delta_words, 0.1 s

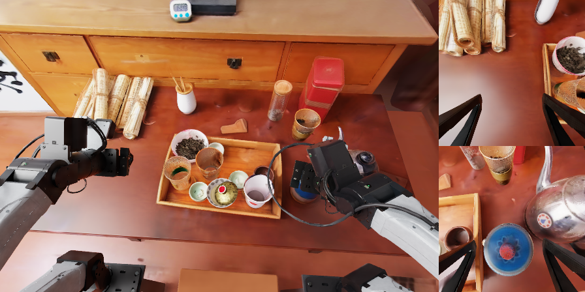R 252 586 273, 13 81 58, 97 0 -23, 96. L -286 553 312, 5 80 60, 100 0 -8, 88. Camera 709, -1 85 53, 100 1 0

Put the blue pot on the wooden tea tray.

R left 1 down 17 tipnear 1 open 1 L open 1
